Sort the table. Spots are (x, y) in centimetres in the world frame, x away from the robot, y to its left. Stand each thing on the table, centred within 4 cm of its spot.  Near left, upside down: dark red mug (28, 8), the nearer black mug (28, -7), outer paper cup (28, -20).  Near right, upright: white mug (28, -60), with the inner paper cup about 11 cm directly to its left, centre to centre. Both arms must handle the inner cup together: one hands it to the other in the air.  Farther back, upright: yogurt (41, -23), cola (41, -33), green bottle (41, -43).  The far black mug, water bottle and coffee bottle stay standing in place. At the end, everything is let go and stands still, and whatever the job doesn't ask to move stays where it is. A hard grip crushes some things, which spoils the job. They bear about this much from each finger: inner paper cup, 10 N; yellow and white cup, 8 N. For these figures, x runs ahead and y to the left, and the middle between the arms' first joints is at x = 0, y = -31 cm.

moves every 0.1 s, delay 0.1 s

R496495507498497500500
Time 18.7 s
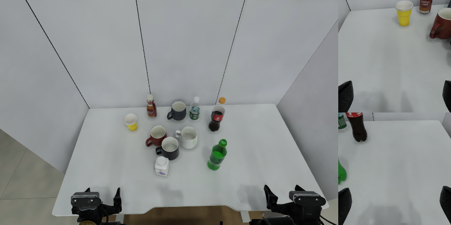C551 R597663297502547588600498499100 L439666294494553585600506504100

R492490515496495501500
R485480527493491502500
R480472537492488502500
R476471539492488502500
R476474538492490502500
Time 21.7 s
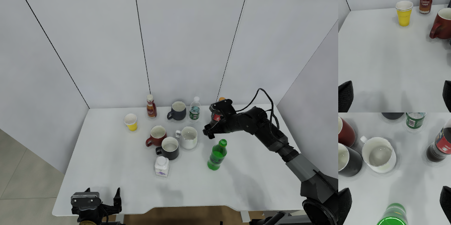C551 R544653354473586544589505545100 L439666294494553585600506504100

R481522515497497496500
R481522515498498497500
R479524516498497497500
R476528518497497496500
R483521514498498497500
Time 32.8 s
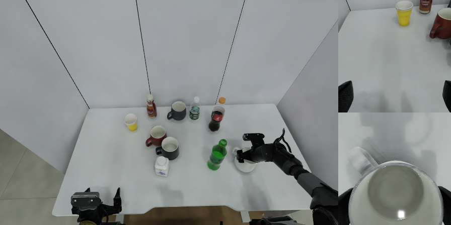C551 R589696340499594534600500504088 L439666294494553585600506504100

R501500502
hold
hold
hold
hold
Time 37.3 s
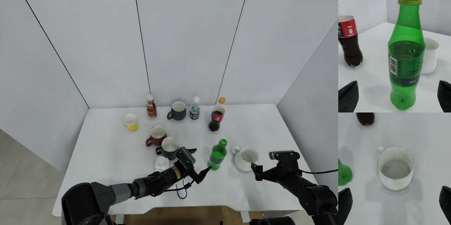C551 R591664318494572569600501507098 L533673328579529554557499418088

R499498498 L514497501502502498500
R499498498 L513498501502502498500
R499498498 L513498500503502498500
R499498498 L511496500502502498500
R499498498 L508496500502501498500
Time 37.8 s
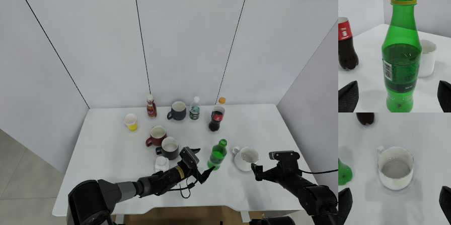C551 R591664318495572569600501507098 L536674328580528553555499417088

R499497499 L506496501
R499497500 L505496500
R499497500 L504496500
R500497500 L504496500
R500497500 L504496501
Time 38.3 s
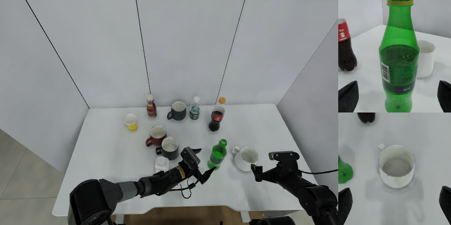C551 R590665317494573568600501507098 L537674328580528553555500416088

R500497500 L504496501
R500497501 L504496501
R500497501 L504496501
R500497500 L504496501
R500497500 L503497500
R501497501 L502498500
R501497501
R500497501
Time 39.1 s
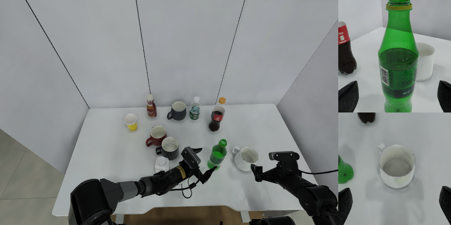C551 R590665317494573569600501507098 L538673328581526553555500416088

R500497501
R500497501
R500497501 L507500503
R500497501 L514500507
R500497501 L521502511
R500497501 L522504512
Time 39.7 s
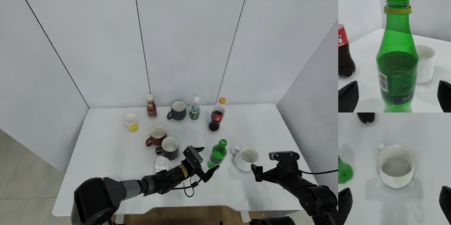C551 R590665317494573569600501507098 L541672330581525552554500416088

R500497501 L519506511
R500497501 L515507510
R500497501 L512507508
R500497501 L510508506
R500497501 L508507505
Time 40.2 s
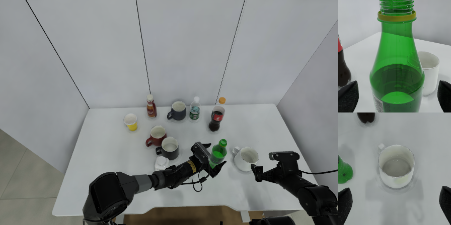C551 R590665317494573569600501507098 L549673334582524553554500416088

R500497501 L506506504
R500497500 L505506504
L505506504
L506507504
L504506503
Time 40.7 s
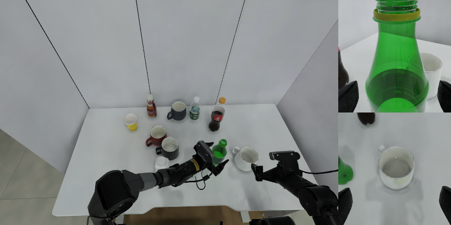C551 R590664317494572569600501507098 L552674336582524553554500416088

L501505502
L499505501
L499504500498500502462
L499504500499500502462
L498504500499500502476
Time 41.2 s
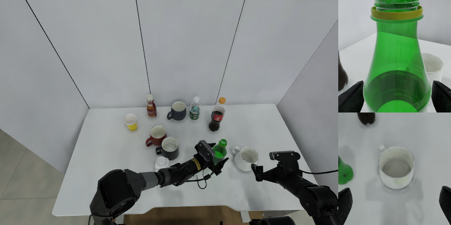C551 R590664317494572569600501507098 L553675337582524553554500416068

L498504500499500502489
L498504500498500502489
L498504500498500502489
L498504500
L498504500
L498505500
L498504500
L498504500
L498504500
L498504500
L498504500
L498504500
L498504500
L498504500
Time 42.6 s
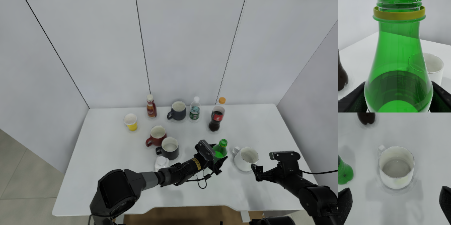C551 R590664317494572569600501507098 L553675337581525553554500416062

L498504500
L498504500
L498496499
L498488499
L497474500
L497459500
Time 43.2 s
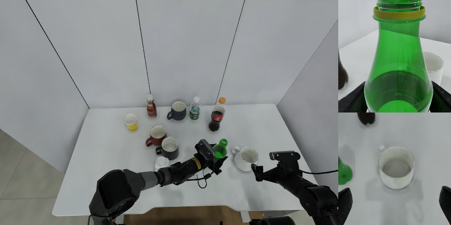C551 R590664317494572569600501507098 L553675337581528552554500416062

L497456515502497497490
L497452530504495493490
L498448537506494489490
L497453544507493488490
L497462545506494490490
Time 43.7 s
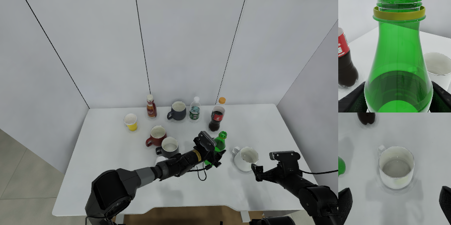C551 R590664317494572569600501507098 L550670344577534554558500418062

L497469546506494492490
L496473546505494492490
L496473546506494492490
L497472542506495491490
L497479536507496491490
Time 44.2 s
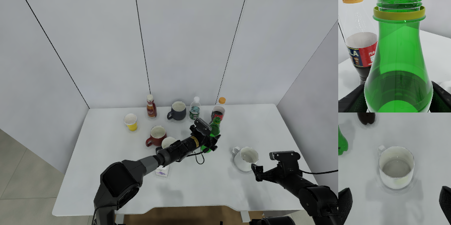C551 R590664317494572569600501507098 L547671362571534561565500424062

L499484529507497491490
L501483521507499491490
L504481513507500491490
L504486507506500492490
L504490504506500493490
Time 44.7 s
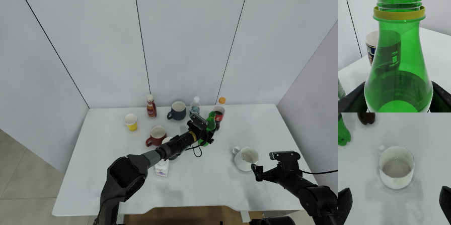C551 R590664317494572569600501507098 L546675371569532564568500427062

L503491503505500494490
L501494503504500494490
L500497502503500495490
L501499502503500496490
L501502501502500496490
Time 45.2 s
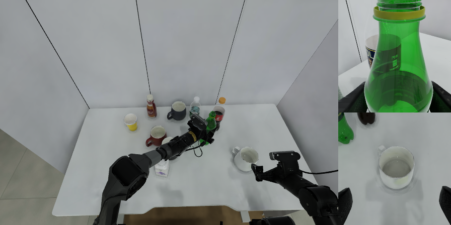C551 R590664317494572569600501507098 L547675372571527565568500426062

L500505501502500497490
L499505501
L499505501
L499505501
L499505500
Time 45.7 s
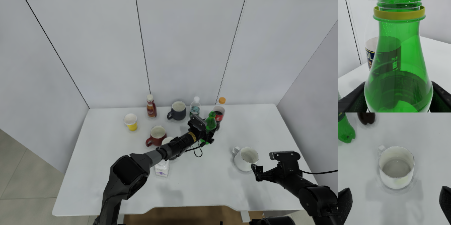C551 R590664317494572569600501507098 L547675373572524565567500426062

L499505500
L499505500
L498505501
L498505501
L499505500
L499505500
L499505500
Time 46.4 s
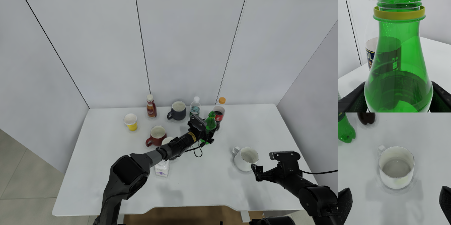C551 R590664317494572569600501507098 L547675373572524566568500426062

L499505500
L499505500
L499504500
L499507501
L499509500
L499508500
L499508500
L499508500
L499508500
L499508500
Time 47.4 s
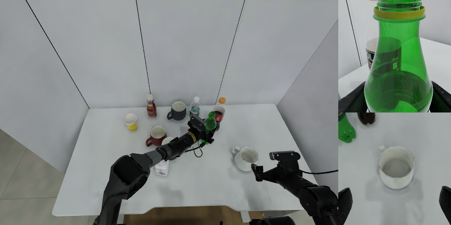C551 R590664317494572569600501507098 L547675373572523566568500426062

L499508500
L499508500
L499507500
L499507500
L499507500
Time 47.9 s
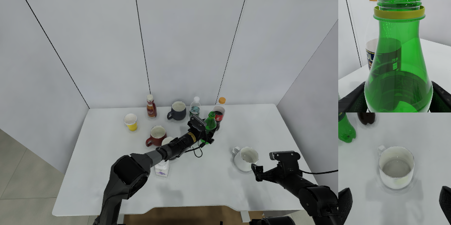C551 R590664317494572569600501507098 L547675373572522566568500426062

L499508500
L500508499
L500507499
R494501504500497501500 L500507499498500501519
R488502507500494501500 L499508500498500501519
R479504512500489502500 L499507500499500501513
R472506517500484502500
R465507520500481502500 L499495500
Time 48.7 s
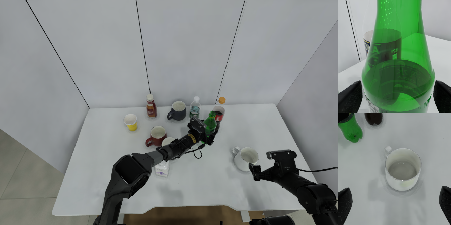C551 R587664319488572569599502514098 L547679373572525565568499426079

R460508522501479502500 L499493500
R469507517501484502500 L500494500
R469507516501484502500 L494492494
R465509517500482502500 L487490489
R468509515500484501500 L486488488
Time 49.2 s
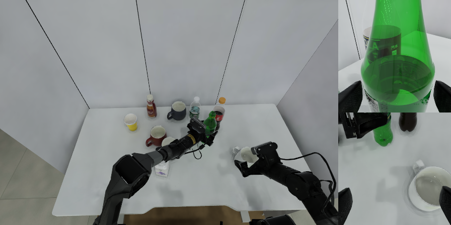C551 R573666325470571564592505538098 L546681371571526565567500426079

R466508516501484501500 L481479484
R463507517501484501500 L476475480502500497500
R465506516501484501500 L476475480502500497500
R465506515502485501500 L472475480501498498500
R464507514502485501500 L468476479500497499500
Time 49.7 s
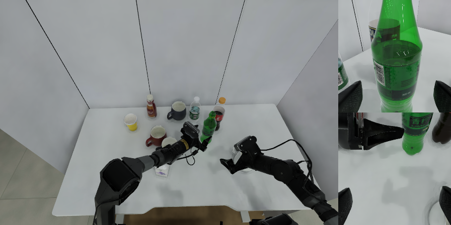C551 R559669331455571555581506558098 L537678364571528565568499426079

R462508515502485501500 L463476478499497500500
R473506511501489501500 L473480485499497500500
R472508511501489500500 L471483487498496501500
R467507511502488501500 L467485486496495502500
R461509513502486500500 L460484483495493503500
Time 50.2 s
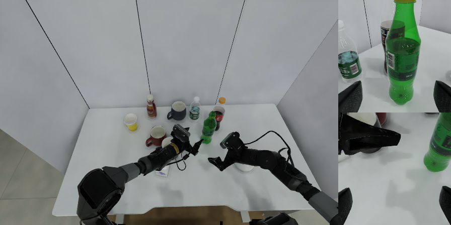C551 R546672335445570546569507572098 L525673356568530567570499429079

R471508510502490500500 L469486488496494502500
R470508510502490500500 L468487488495494502500
R466510510502488501500 L465487486495493502500
R460511512502486501500 L459486483494492503500
R470509509502489501500 L468488487496494502500
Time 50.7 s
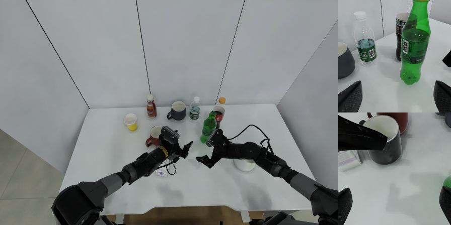C551 R532675339437569537555506583098 L512669351560538570576498435079

R470510509502490501500 L468489487496494502500
R468511510503489501500 L465489485495494502500
R463513512503487501500 L459488482494492503500
R472510509502490500500 L468490486495494502500
R477510509502491500500 L468491485496494502500
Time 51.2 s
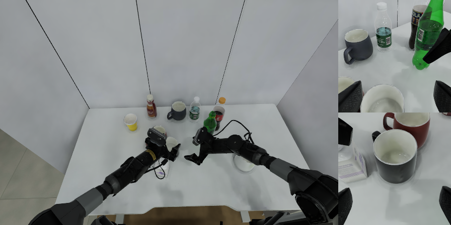C551 R519679343431566529541503591098 L498665345552545573582498442079

R479510509502491501500 L465491483495493502500
R477512511502489501500 L459490480495492503500
R482510507501491501500 L469492484496493502500
R487509507500492501500 L469493482496493502500
R491509508500493501500 L465492481495492502500
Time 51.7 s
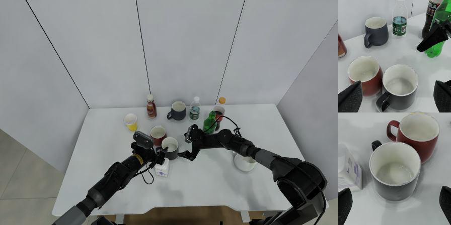C551 R512682348427564524531499595098 L485663339544551574587498450079

R492509511501493501500 L460491479495491503500
R496508509500495501500 L470493484496494502500
R498506504500497501500 L475494484497495502500
R500504500 L477493485498495502500
R500503499 L477492484498494501500
